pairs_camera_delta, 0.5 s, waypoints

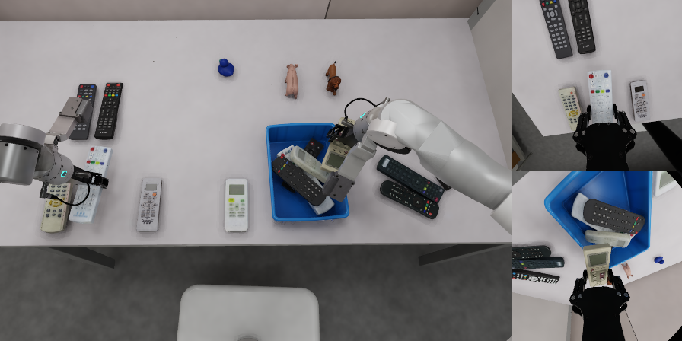R 196 -60 802, -6 7 100, -90 -43 -2, 50. L -367 26 803, -3 20 98, 99 12 0, 49. Camera 849, 3 -36 -93

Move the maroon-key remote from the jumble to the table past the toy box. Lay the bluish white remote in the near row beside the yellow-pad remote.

R: position x=-144 y=-43 z=+5 rotation rx=+0.8 ry=+0.0 rz=+3.0 grip=-42 | L: position x=-26 y=+14 z=+7 rotation rx=+0.5 ry=-2.0 rz=-6.5 grip=-42
